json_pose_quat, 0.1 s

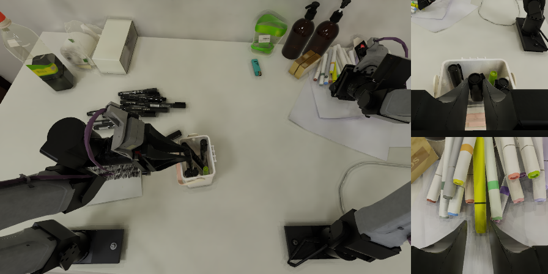R 466 -457 26, 84 -12 -53, -14 -99 0, 26. L 190 41 157, 5 -100 1, -100 -5 6, 17. Camera 53 0 564, 39 -1 -92, -2 -100 1
{"right": {"position": [0.466, -0.457, 0.026], "rotation": [0.033, 0.872, -0.064, 0.484], "gripper": 0.026}, "left": {"position": [0.190, 0.041, 0.157], "rotation": [0.506, 0.522, -0.470, 0.501], "gripper": 0.017}}

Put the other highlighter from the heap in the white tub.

{"right": {"gripper": 0.027}, "left": {"position": [0.189, 0.041, 0.155], "gripper": 0.000}}
